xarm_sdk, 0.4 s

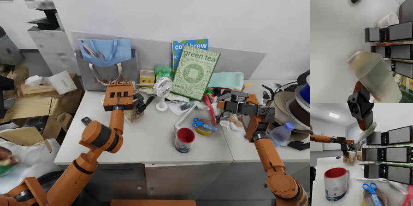R 489 -248 234, 5 100 -3, -59 5 81, 11, tips -134 -61 123, -116 -78 115, -87 -99 113, -67 -125 102. L 585 106 85, -13 -16 -98, 60 77 -20, 21, tips -136 59 129, -147 116 117, -102 122 113, -63 131 104. Base. Head 0 46. Camera 85 1 656, 69 0 -72, 1 -100 1
right.set_servo_cartesian([489.2, -248.0, 234.1, 91.9, 36.2, 178.5])
right.set_gripper_position(82)
right.move_thumb(-134.3, -60.6, 123.3)
right.move_index(-115.6, -77.7, 114.7)
right.move_middle(-86.6, -98.8, 113.2)
right.move_ring(-67.2, -125.4, 102.0)
left.set_servo_cartesian([585.3, 106.2, 84.9, -168.3, -0.4, 142.0])
left.set_gripper_position(150)
left.move_thumb(-136.2, 58.5, 129.0)
left.move_index(-146.9, 116.4, 116.8)
left.move_middle(-101.8, 122.5, 112.9)
left.move_ring(-62.8, 131.4, 104.4)
base.move(0.0, 0.0, 0.0)
head.move(0.0, 46.0)

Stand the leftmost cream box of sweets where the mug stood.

right.set_servo_cartesian([489.2, -247.9, 234.0, 92.0, 36.1, 178.6])
right.set_gripper_position(75)
right.move_thumb(-134.1, -60.8, 123.1)
right.move_index(-115.8, -77.8, 114.7)
right.move_middle(-87.1, -99.3, 113.4)
right.move_ring(-67.7, -125.9, 102.2)
left.set_servo_cartesian([585.2, 106.0, 80.2, -168.3, -0.4, 142.0])
left.set_gripper_position(137)
left.move_thumb(-136.3, 58.5, 128.9)
left.move_index(-147.4, 116.8, 116.6)
left.move_middle(-102.0, 122.7, 113.0)
left.move_ring(-62.5, 131.0, 104.2)
head.move(0.0, 45.9)
